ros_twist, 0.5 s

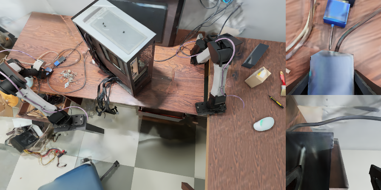R 459 -575 109, 47 -88 -1, 3 1 100, 89. L 394 671 8, 46 -34 -82, -57 -82 2, 53. Camera -192 -10 959, 32 -2 -95, -10 -99 -1

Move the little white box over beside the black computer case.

right_twist: {linear: {x: 0.014, y: 0.081, z: 0.021}, angular: {x: 0.00, y: 0.00, z: 0.19}}
right_gripper: {position: 0.089}
left_twist: {linear: {x: 0.001, y: -0.002, z: 0.066}, angular: {x: 0.02, y: 0.01, z: 0.00}}
left_gripper: {position: 0.012}
